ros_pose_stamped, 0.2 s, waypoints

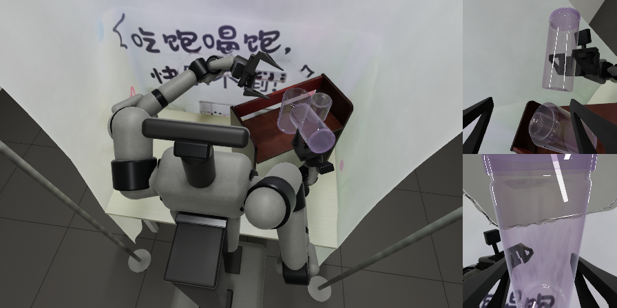R 269 -257 454, 27 30 91, 38 -91 19, 64. L 372 -133 518, -40 -91 -11, -53 33 -78, 89. Camera -276 -96 1112, 54 7 -84, 14 -99 0
right_pose: {position: {x: 0.2688, y: -0.2571, z: 0.4539}, orientation: {x: -0.163, y: -0.128, z: -0.963, w: 0.173}}
right_gripper: {position: 0.0636}
left_pose: {position: {x: 0.3725, y: -0.1332, z: 0.5182}, orientation: {x: 0.094, y: -0.740, z: 0.572, w: 0.340}}
left_gripper: {position: 0.0890}

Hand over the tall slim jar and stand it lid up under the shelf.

right_pose: {position: {x: 0.2638, y: -0.2693, z: 0.4254}, orientation: {x: -0.195, y: -0.107, z: -0.964, w: 0.146}}
right_gripper: {position: 0.0524}
left_pose: {position: {x: 0.3743, y: -0.1351, z: 0.5128}, orientation: {x: 0.124, y: -0.736, z: 0.572, w: 0.339}}
left_gripper: {position: 0.0900}
